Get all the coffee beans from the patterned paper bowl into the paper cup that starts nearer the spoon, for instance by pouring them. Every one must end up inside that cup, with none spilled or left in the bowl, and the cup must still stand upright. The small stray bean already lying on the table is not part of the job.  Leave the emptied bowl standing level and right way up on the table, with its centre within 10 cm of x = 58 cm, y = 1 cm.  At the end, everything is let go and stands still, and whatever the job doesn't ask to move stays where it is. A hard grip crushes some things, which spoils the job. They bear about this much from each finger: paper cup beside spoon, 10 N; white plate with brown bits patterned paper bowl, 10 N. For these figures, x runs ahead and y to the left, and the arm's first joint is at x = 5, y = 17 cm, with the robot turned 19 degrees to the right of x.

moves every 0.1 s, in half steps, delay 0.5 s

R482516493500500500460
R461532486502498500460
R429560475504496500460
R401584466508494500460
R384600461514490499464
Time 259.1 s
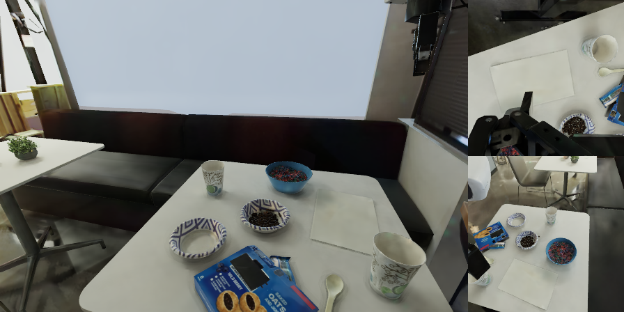C523 R603515383502598481443486419088e668429298

R380606461518486497474
R380608461524480497484
R382608463528476499493
R387608467532472499500
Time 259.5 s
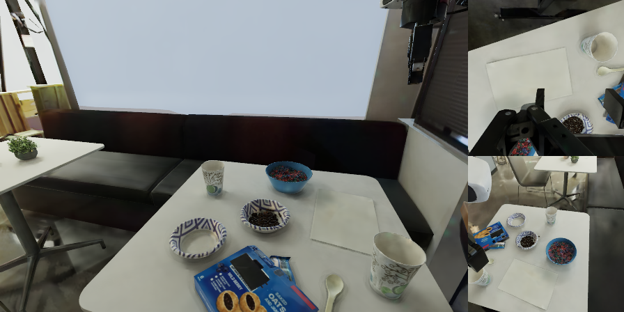C523 R596521380502598483445487418056e666428299

R391610473536470497500
R393612476538468496500
R391614477538466496500
R393614478538466496500
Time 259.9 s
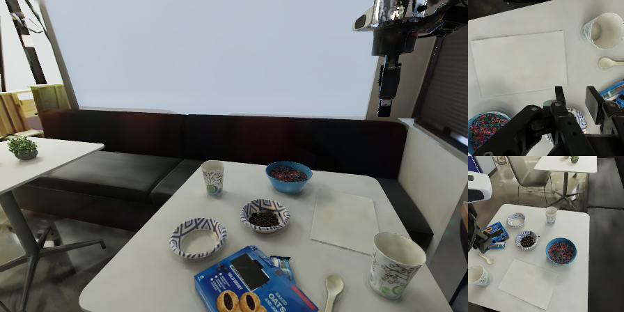C523 R578537374504600494453496412030e659426304

R395614478538464498500
R399612484536464498500
R402610490536466498500
R404604496534466501500
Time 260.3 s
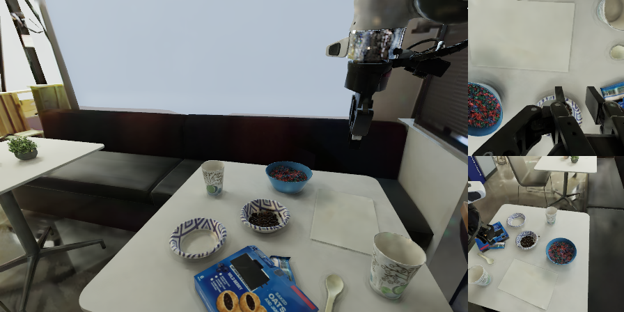C523 R563552370504599514469515406030e646424309

R402602500534466501500
R406600502534466501500
R412598504536466500500
R420592507536470500500
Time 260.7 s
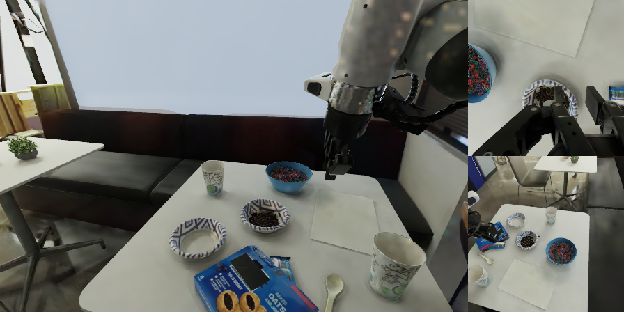C523 R552565366502594534486533407030e631425316

R424586511536472500500
R433584517530476501500
R439584521526480503500
R451574524516488503500
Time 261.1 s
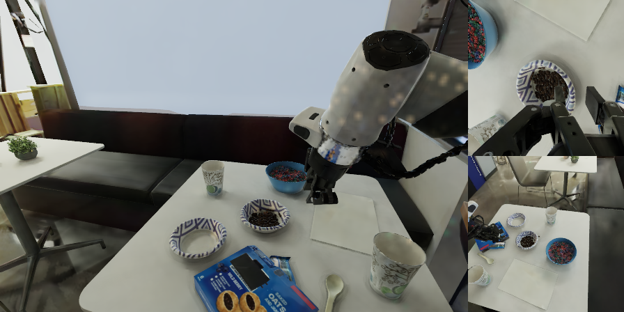C523 R542579365494587550503550413030e614431325

R461566526510494502500
R469546525506498502500
R473532521506498504500
R479516517506498504500
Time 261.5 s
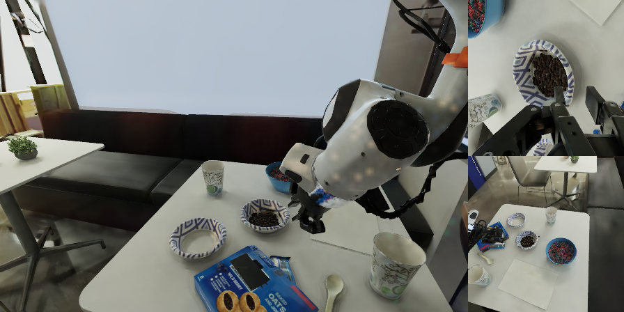C523 R534592366486577562517564425030e599440330

R483508513506500504500
R484502509506500504500
R484500509
R486500507
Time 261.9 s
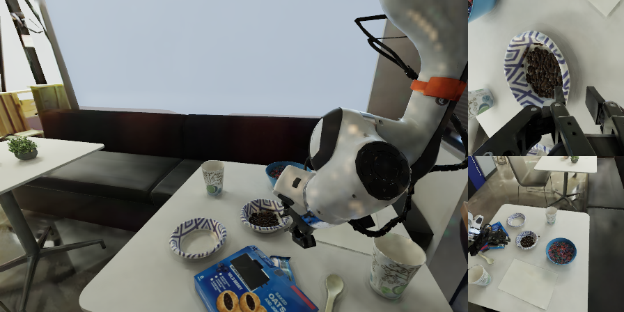C523 R531601368485576564519565427030e591447333

R486500509
R488500506
R492502504
R496502502
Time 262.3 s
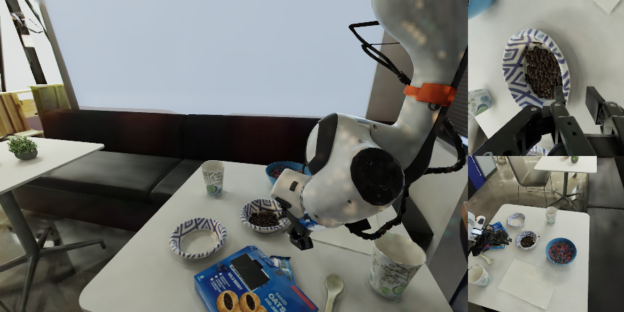C523 R530602368485575564519566427030e590448333

hold
hold
hold
hold
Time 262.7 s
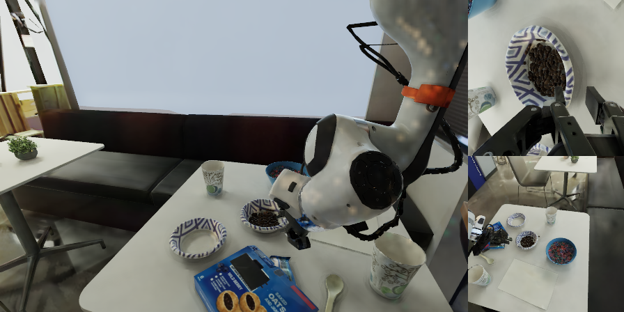C523 R529602369483574566518568429030e589449333

R496508502
R492518504498502500500
R486526509
R484534509
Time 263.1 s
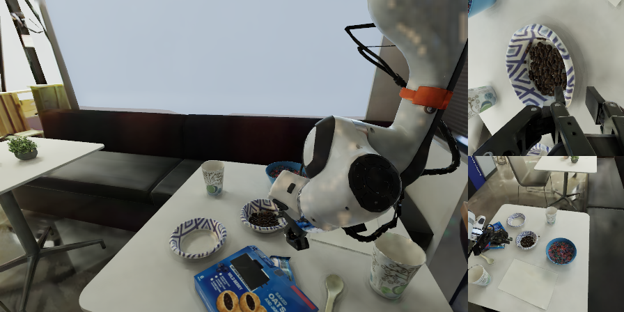C523 R528602369483573566518568429030e588449333

R487536513
R489534516
R491530518
R493528520
R493526518
R495526518
